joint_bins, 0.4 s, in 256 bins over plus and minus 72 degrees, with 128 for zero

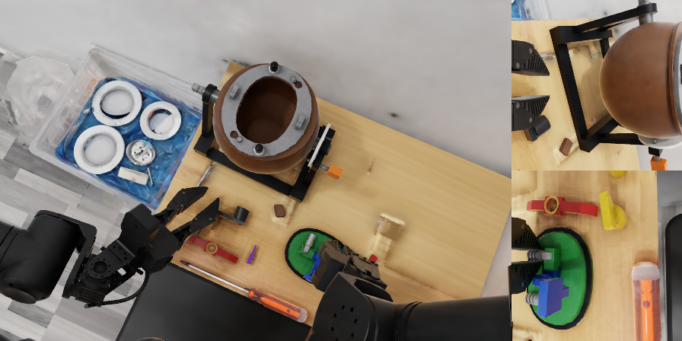R joints -134 -15 159 -150 3 34 30, 315 -129 28, 35 -1 -94, 0 100 0, 14. L joints 115 99 52 -151 55 -6 61, 296 136 54, 78 -25 -57, -32 -95 -2, 25. Camera 211 -4 884, 21 9 -97, 42 -91 0

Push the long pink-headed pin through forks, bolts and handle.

128 128 128 128 128 128 128 0 131 128 127 126 131 124 138 57
